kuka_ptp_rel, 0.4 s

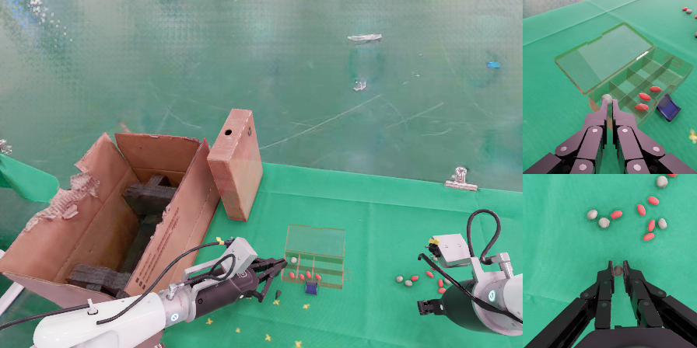R joints 82 -63 -76 73 -126 -65 122, 496 -169 42, 30 8 -95, 26 -97 0, 12. L joints -46 64 20 -35 64 45 21, 532 140 40, 64 -57 -52, -67 -75 0, 4. Camera 227 28 725, 62 24 -75, 22 -97 -12

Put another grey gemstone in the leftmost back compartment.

R: PTP_REL {A1 -0.09, A2 -0.53, A3 -0.21, A4 1.58, A5 -1.48, A6 0.01, A7 1.47}
R: GRIP(0.0)
L: PTP_REL {A1 0.04, A2 -0.05, A3 -0.03, A4 0.00, A5 -0.04, A6 0.06, A7 0.04}
L: GRIP(3.3)
